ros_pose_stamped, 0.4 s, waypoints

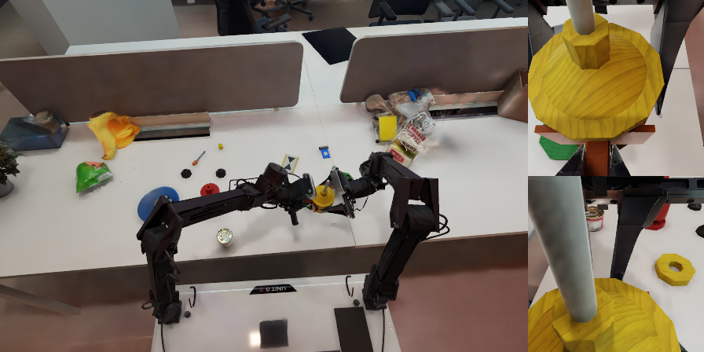R 280 -178 138, -6 93 -37, 99 9 8, 74. L 275 -133 136, 13 -79 -60, -99 -9 -9, 14. Camera -153 14 913, 57 -2 -82, -6 -100 -2
right_pose: {position: {x: 0.2796, y: -0.1776, z: 0.1376}, orientation: {x: -0.540, y: -0.628, z: -0.401, w: 0.391}}
right_gripper: {position: 0.0738}
left_pose: {position: {x: 0.2754, y: -0.1329, z: 0.1357}, orientation: {x: 0.644, y: -0.619, z: 0.358, w: 0.271}}
left_gripper: {position: 0.0140}

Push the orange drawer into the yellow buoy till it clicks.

right_pose: {position: {x: 0.2790, y: -0.1726, z: 0.1437}, orientation: {x: -0.538, y: -0.617, z: -0.409, w: 0.404}}
right_gripper: {position: 0.0324}
left_pose: {position: {x: 0.2738, y: -0.1475, z: 0.1424}, orientation: {x: 0.631, y: -0.621, z: 0.371, w: 0.279}}
left_gripper: {position: 0.0000}
